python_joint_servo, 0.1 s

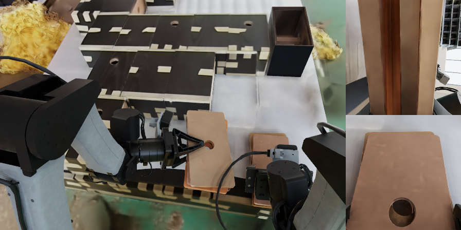R joints 25 124 21 62 17 11, 341 -127 32, 79 4 -61, 8 -100 4, 97. L joints -2 122 31 56 63 -57, 335 68 109, 35 -90 -26, 6 -26 96, 37. Camera 52 0 648, 55 22 -80, 21 -97 -12
right.servo_j([0.436, 2.162, 0.373, 1.089, 0.303, 0.190])
right.gripper.move(0.097)
left.servo_j([-0.035, 2.124, 0.540, 0.986, 1.094, -0.988])
left.gripper.move(0.037)

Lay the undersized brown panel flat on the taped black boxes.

right.servo_j([0.436, 2.162, 0.372, 1.089, 0.303, 0.189])
right.gripper.move(0.098)
left.gripper.move(0.000)
